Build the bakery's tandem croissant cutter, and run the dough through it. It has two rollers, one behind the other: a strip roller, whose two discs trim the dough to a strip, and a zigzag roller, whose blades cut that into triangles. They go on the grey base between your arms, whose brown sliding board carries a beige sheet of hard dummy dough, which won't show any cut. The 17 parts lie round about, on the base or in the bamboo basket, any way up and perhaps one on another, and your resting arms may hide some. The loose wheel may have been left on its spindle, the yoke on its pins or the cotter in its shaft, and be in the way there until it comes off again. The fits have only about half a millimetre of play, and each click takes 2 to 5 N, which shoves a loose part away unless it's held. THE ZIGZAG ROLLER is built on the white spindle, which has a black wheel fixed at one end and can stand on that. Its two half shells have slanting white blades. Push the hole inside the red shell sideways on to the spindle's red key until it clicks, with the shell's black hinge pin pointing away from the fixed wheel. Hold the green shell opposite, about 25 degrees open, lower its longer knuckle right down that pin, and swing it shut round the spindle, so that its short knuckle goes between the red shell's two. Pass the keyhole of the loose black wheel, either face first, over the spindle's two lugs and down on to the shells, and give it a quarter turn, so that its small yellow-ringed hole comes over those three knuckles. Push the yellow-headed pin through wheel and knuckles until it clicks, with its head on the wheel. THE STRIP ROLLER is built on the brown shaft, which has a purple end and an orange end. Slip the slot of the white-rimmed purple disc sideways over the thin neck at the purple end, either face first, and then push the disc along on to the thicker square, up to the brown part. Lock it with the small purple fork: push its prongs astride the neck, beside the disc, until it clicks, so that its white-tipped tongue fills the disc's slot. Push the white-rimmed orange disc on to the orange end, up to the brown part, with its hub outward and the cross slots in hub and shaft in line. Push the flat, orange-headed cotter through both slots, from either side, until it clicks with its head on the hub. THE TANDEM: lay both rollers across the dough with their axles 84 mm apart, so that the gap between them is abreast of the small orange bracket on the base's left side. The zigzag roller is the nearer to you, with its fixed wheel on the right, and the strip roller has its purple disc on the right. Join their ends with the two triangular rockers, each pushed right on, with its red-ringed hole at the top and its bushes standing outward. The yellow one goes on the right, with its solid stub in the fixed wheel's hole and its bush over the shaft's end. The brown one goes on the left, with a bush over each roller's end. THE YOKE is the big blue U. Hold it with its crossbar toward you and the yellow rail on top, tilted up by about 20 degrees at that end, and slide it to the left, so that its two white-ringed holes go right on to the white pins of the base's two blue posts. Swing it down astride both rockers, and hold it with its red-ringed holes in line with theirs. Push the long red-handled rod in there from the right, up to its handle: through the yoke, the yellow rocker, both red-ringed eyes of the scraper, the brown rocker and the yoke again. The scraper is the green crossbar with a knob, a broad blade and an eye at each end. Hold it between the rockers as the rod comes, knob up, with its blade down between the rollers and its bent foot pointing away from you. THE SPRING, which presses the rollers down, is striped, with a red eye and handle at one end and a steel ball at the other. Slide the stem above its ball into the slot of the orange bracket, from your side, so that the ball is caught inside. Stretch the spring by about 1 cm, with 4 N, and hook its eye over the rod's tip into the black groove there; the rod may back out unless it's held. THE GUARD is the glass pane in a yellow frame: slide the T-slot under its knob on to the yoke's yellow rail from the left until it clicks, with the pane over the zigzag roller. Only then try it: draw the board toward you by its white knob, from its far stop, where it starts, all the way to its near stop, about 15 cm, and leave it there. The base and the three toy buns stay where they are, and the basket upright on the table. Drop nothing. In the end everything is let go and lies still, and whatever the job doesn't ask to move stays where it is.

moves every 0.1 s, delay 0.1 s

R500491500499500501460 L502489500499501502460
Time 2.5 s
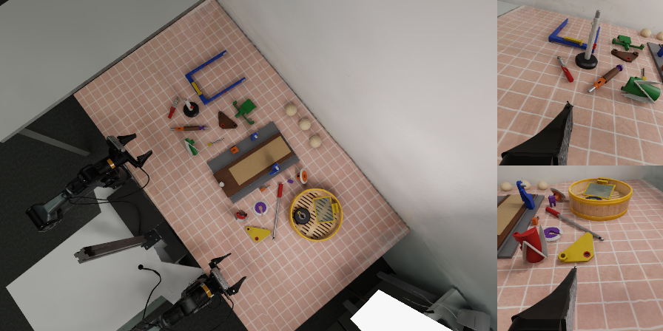C582 R492823201575542551556502417100 L395821322569540561570486430100

R500481500497500503460 L503477499497502504460
R501465502495499504460 L508459500496503507460
R503452503494498505460 L512447501495505509460
R505446505493498506460 L518442503494506510460
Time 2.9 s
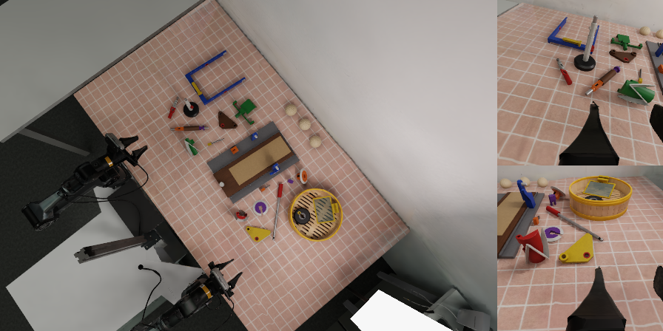C582 R492817201573547550556501417044 L396813322567546558570487430044

R507445506492498507465 L522442504494507511465
R511446507491499507481 L527445506493507512481
R513447508490499507500 L531447507493507512500
R516448511490499507500 L536452508493507512500
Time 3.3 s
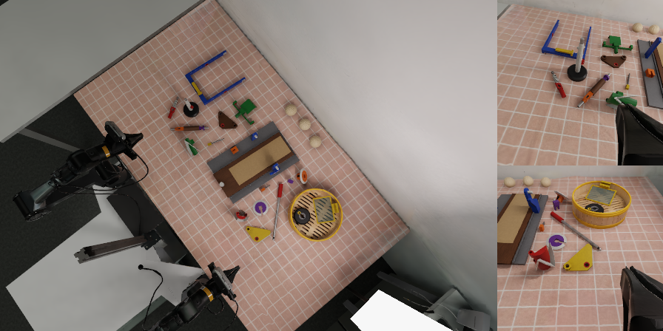C582 R494799203567557547558499418000 L403793324564557550566490426000

R518449512490498507500 L540455510493508513500
R519455513490497507500 L542463511493507513500
R519460514491497507500 L542468511494507512500
R513473512494498506500 L532480505495506509500
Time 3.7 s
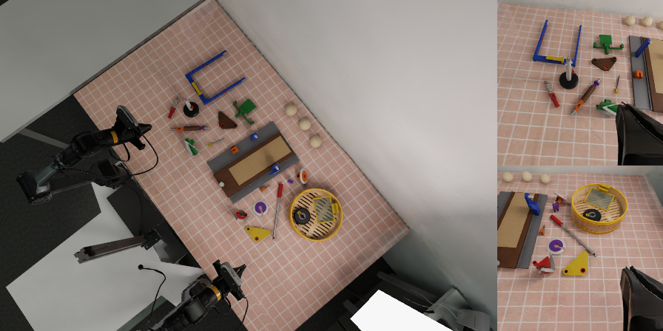C582 R500783208561567541560495420000 L417777329559570541562494422000

R509484507496499503500 L520490502497505506500
R506491504497499502500 L513496499498504504500
R505492503 L511496499499503502500
R506492504 L511495499499502502500
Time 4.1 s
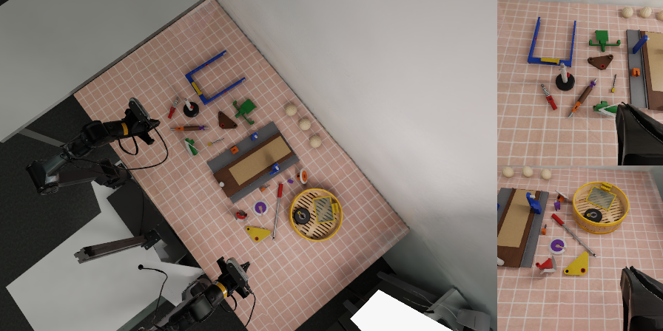C582 R502778210557572539561495421000 L423774331555576536559495420000

R505491504498499500500 L511495500499502502500
R505493503 L508496500
R503495502 L505498499
R503496501 L503499499
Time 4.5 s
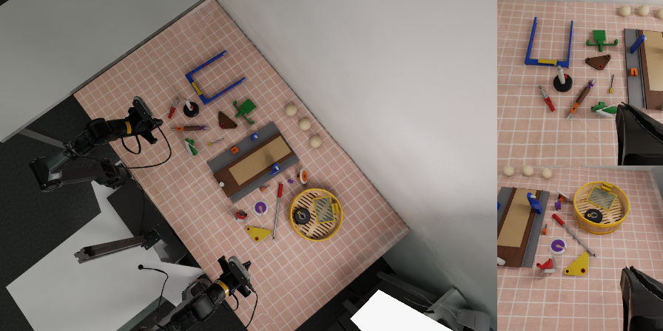C582 R503776211556573538561495421000 L426773331554577534558496419000

R503496500 L502499499
R504496500 L502499499
R504497500 L502499499
R503498500 L502499499
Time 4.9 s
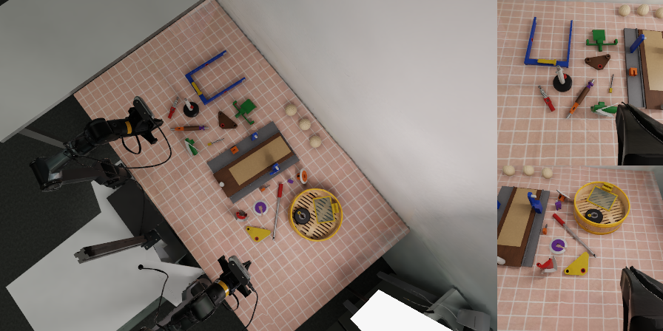C582 R503776211556574538562494421000 L426773330554577534558496419000

R502498500
R501498500
hold
hold
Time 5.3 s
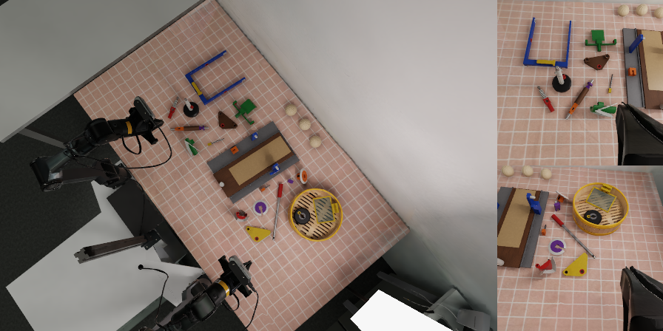C582 R504775211556573538561494421000 L427773330554577534557496418000

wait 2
L502505505496495498532
L504510510493491496532
L505517516490485494522
L507522521488482492500
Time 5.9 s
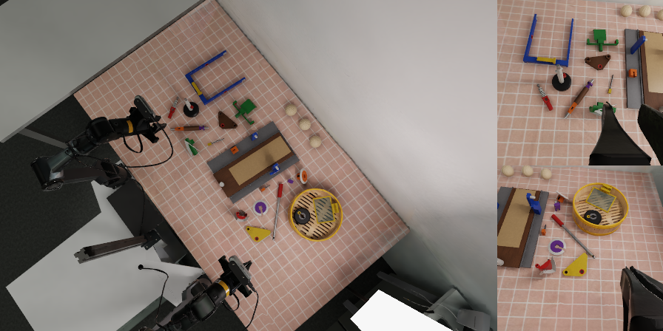C582 R504775211556573538561493421000 L427774332553578534562492422030

L508525524487480490500
L507525526487480489500
L506524528487480489500
L505524529487479489500
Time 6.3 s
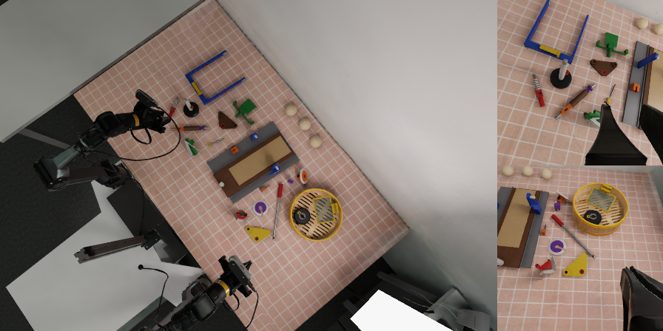C582 R504775211556573538561493421000 L429782339552578535576476439031

L503524529487479489500
L502524529487479488500
L500524529487480488500
L499523528488480488500
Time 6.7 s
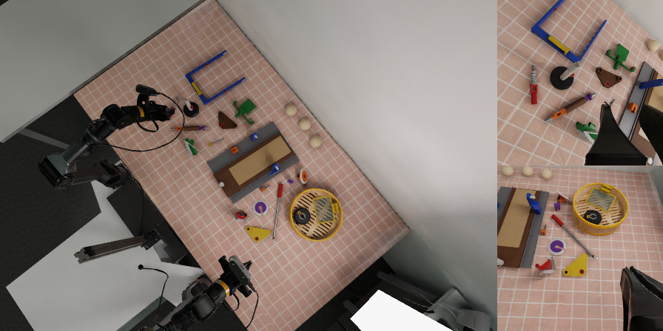C582 R504775211556573538561493421000 L429790348552577536584461462031

L498523527488480488500
L497522527488479488500
L496522526487479488500
L495522524487479488500
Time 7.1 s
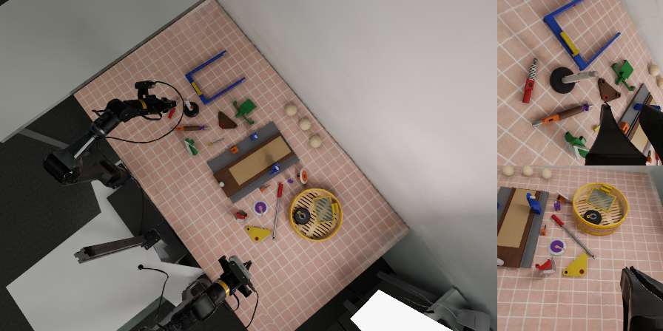C582 R504775211556573538561493421000 L429797357553576536584447487031

L494521522487480488500
L494521521487480488500
L494521519487479488500
L494521518487479488500
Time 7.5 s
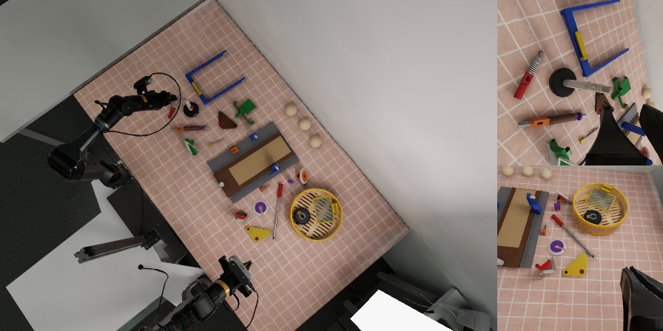C582 R504775211556573538561493421000 L428804363554576537577438513031

L494520516487479489500
L494520515487479489500
L494520513486480489500
L494521512485480489500
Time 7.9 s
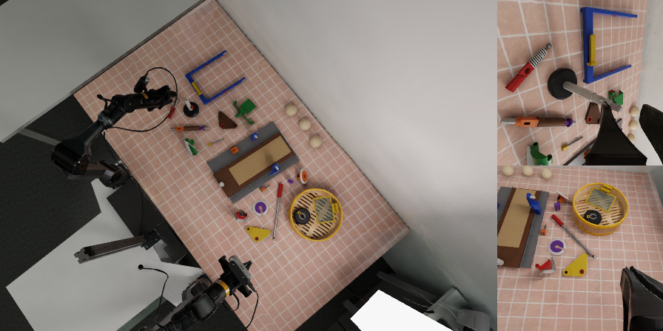C582 R504775211556573538561493421000 L427810368555575537564434539031

L495520509485480489500
L495520508485480490500
L496520506485480490500
L496520505485480490500
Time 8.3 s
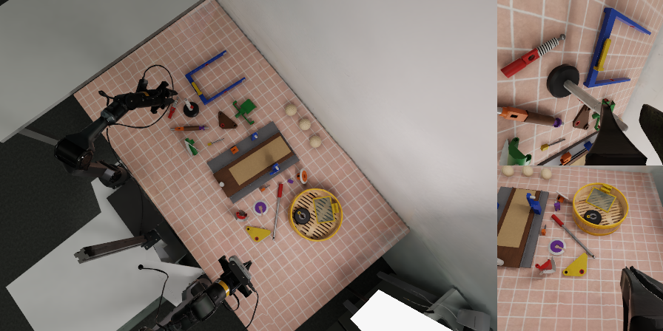C582 R504775211556573538561493421000 L427816370556575536547436561031

L497520504484480490500
L497520503484480490500
L498519501484480490500
L499519500483480490500
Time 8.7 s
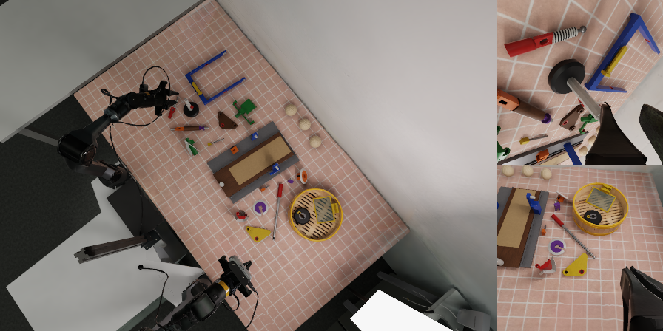C582 R504775211556573538561493421000 L427822371556575534526445579031

L500519498483480491500
L501519497483481491500
L501519496483481491500
L503518494482481491500
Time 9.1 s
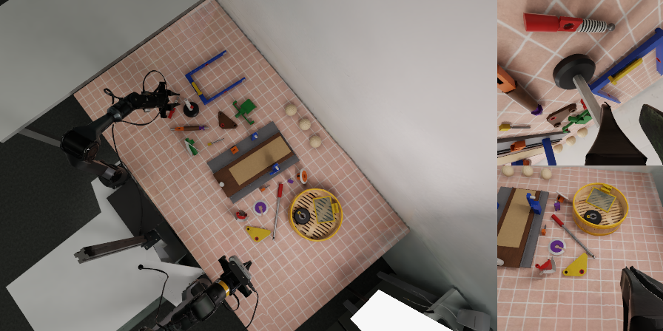C582 R504775211556573538561493421000 L428827371557576531504459591031

L504518492481481492500
L505517491482482492500
L502513493487487495500
L501511493489489496500
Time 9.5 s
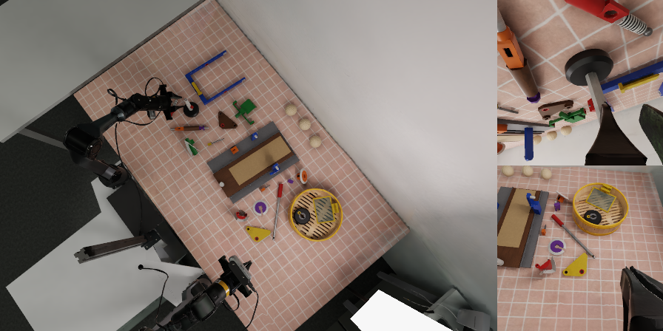C582 R504775211556573538561493421000 L431831369559576528483478596031

L501511493490490496500
L502511492490490496500
L501510493491491497500
L501510493491491497500
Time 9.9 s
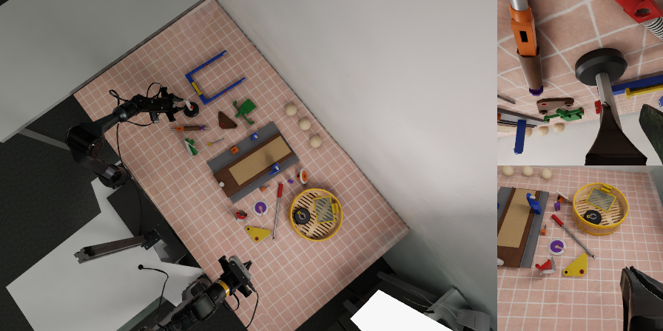C582 R504775211556573538561493421000 L432833367560576526474488596032

L501510493491491497500
L501510493491492497500
L499508495493494498500
L497506497496496500500
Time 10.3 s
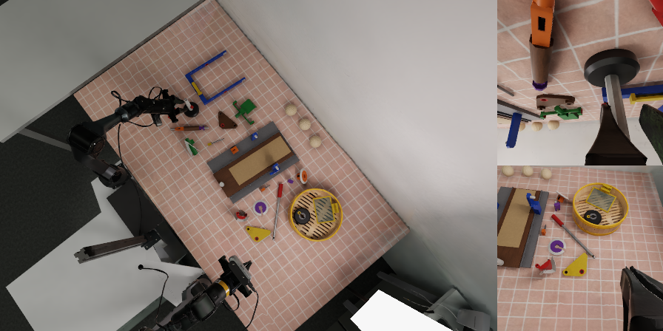C582 R504775211556573538561493421000 L434835366561576524466497594032

L497505497498498500500
L496504497
L496504497
L497503498
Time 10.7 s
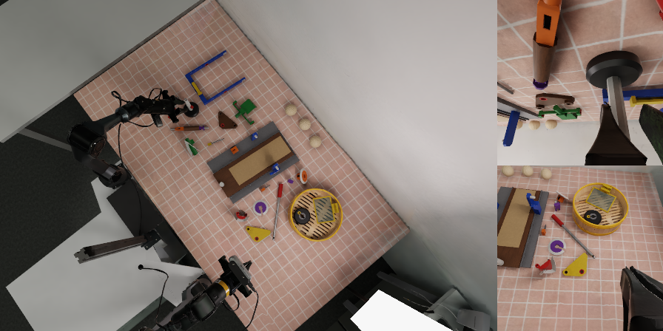C582 R504775211556573538561493421000 L434836365561576523464500593032

L498501500
hold
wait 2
L501500501500505500500
L502501502500511501500
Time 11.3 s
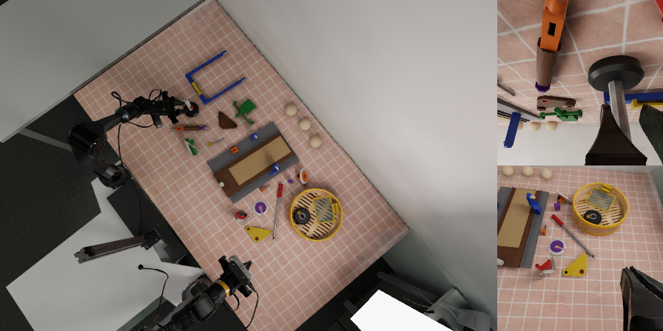C582 R504775211556573538561493421000 L433837364560576523465500594032

L504502503500518501500
L506501502501523500500
L506501502501526500500
L506501501500527500500
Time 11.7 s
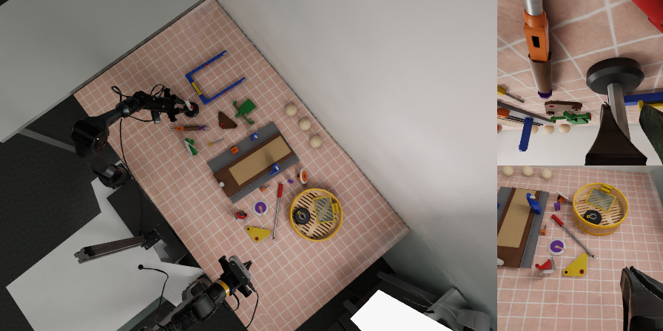C582 R504775211556573538561493421000 L434838366563577513481499598032

L506500501500527500500
L505501500500527500500
L504501500500526501500
L503501500500526501500
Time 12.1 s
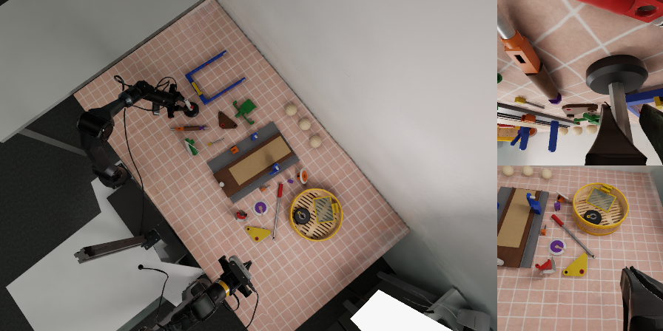C582 R504775211556573538561493421000 L436839367564576495508499600032

L502501500500525501500
L501501500500524501500
L503504498500517501500
L504506496500509500500
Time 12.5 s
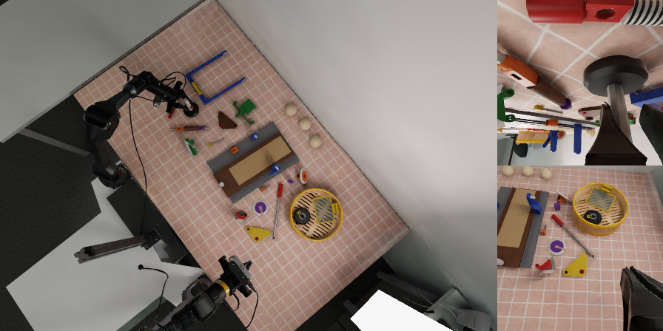C582 R504775211556573538561493421000 L437840368561577480533499594032

L505506495500504500500
L506506496
L507505496
L507506497
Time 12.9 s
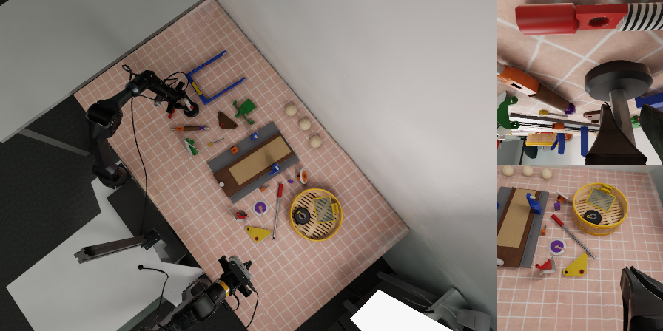C582 R504775211556573538561493421000 L437842368560577477537499593032

L507507497
L507507497
L505505497
L503503497
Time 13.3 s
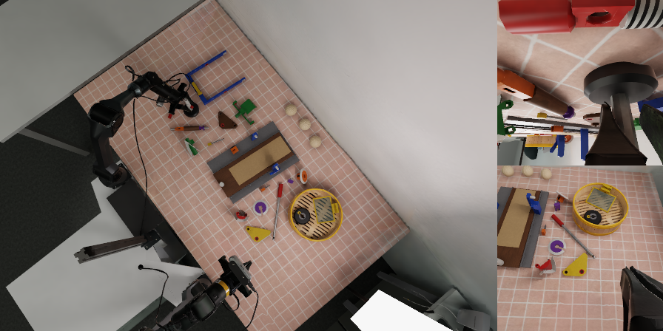C582 R504775211556573538561493421000 L439844367560577477537498593032

L502501497
L502501497
L502501498
L501501498
hold
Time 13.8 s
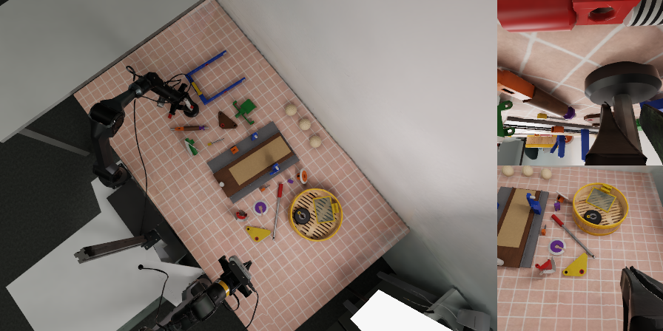C582 R504775211556573538561493421000 L440844367560577477538499593032

hold
hold
L500500500499501500469
L500500500499501500469
L500500500500500500483
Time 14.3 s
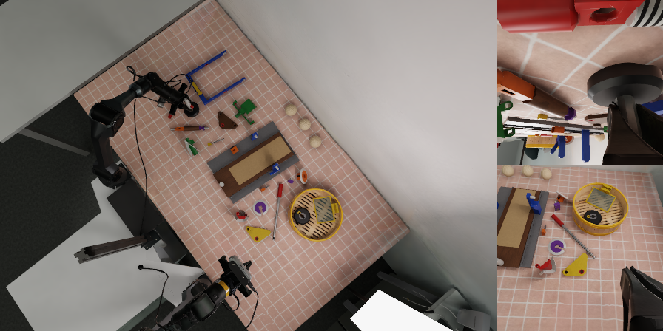C582 R504775211556573538561493421000 L440844367559577477538499593016

L500499500500500500485
L500499500500500500485
L500499500500500500485
L500493500
L500487500
L500478500
L500469500
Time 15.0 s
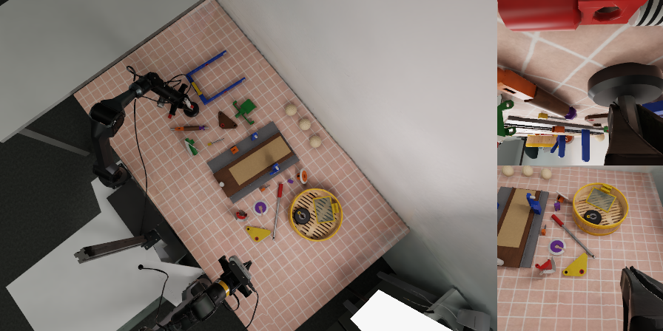C582 R504775211556573538561493421000 L440844366559577476538500593016

L501472501
L501480502
L500488501
L500491501
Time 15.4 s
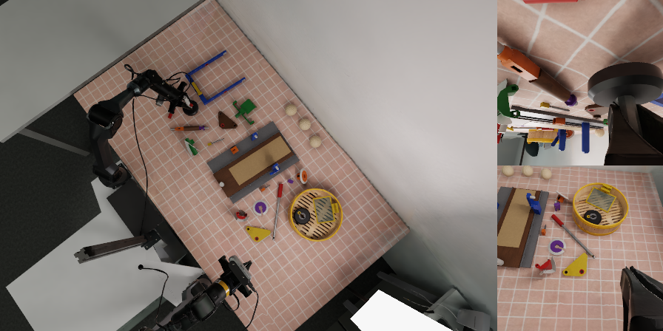C582 R504775211556573538561493421000 L440839367559577475538501593016

L500491501
L500491501
L500492501
L501494501
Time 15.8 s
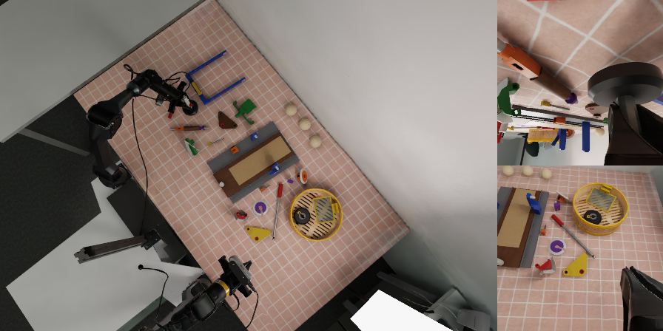C582 R504775211556573538561493421000 L440838367559577476538500592016

L500497501
hold
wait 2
L502500500500495499490
L505500500500490499490
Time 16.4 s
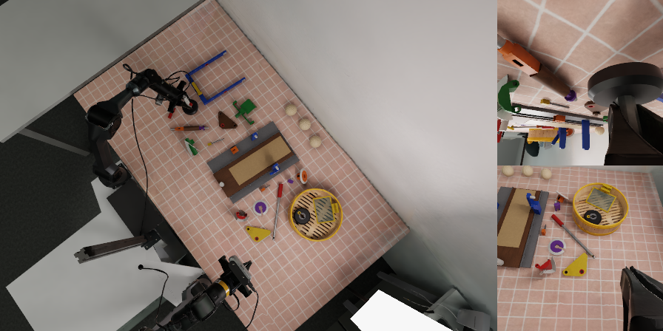C582 R504775211556573538561493421000 L440837367559577476538499592016

L505501500500483499490
L506503500499478498490
L503505500499475498490
L500506501499475499490
